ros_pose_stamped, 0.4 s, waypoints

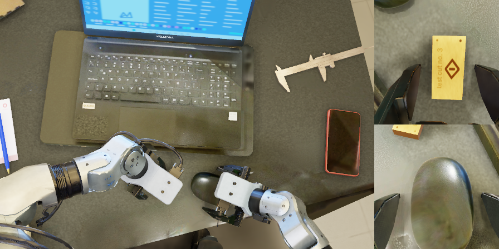R 215 -111 20, 24 66 -71, 94 -35 0, 81. L 224 17 17, -21 -31 -93, -83 56 1, 56. Camera 150 3 857, 24 -6 -97, 2 -100 7
right_pose: {position: {x: 0.2152, y: -0.1112, z: 0.0201}, orientation: {x: -0.760, y: -0.527, z: -0.313, w: 0.219}}
right_gripper: {position: 0.0812}
left_pose: {position: {x: 0.2238, y: 0.0172, z: 0.0173}, orientation: {x: 0.462, y: -0.866, z: 0.087, w: 0.170}}
left_gripper: {position: 0.0557}

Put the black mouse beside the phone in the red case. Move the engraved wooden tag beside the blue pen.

right_pose: {position: {x: 0.2158, y: -0.1112, z: 0.0203}, orientation: {x: -0.760, y: -0.527, z: -0.313, w: 0.219}}
right_gripper: {position: 0.0411}
left_pose: {position: {x: 0.2233, y: 0.0169, z: 0.0169}, orientation: {x: 0.462, y: -0.866, z: 0.087, w: 0.171}}
left_gripper: {position: 0.0154}
